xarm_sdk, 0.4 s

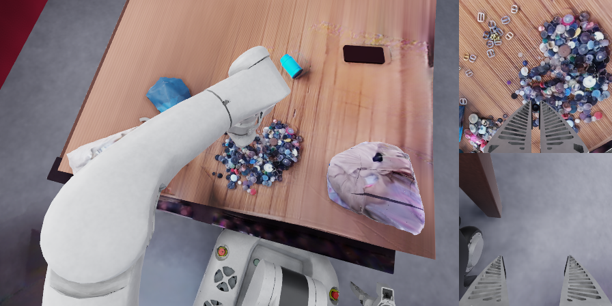R 210 -411 -295, 24 -25 -94, 16 -94 29, 119. L 528 338 71, 3 0 -100, -54 -84 -2, 14. Base. Camera 310 317 772, 24 4 -97, 34 -94 5
right.set_servo_cartesian([210.4, -410.8, -294.8, 162.9, -11.0, 12.9])
right.set_gripper_position(844)
left.set_servo_cartesian([528.2, 338.2, 71.0, -179.1, -1.6, -32.9])
left.set_gripper_position(97)
base.move(0.0, 0.0, 0.0)

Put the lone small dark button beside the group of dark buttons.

right.set_servo_cartesian([210.6, -410.8, -294.6, 162.9, -11.1, 12.9])
left.set_servo_cartesian([504.6, 414.5, 62.0, -179.1, -3.1, -22.9])
left.set_gripper_position(80)
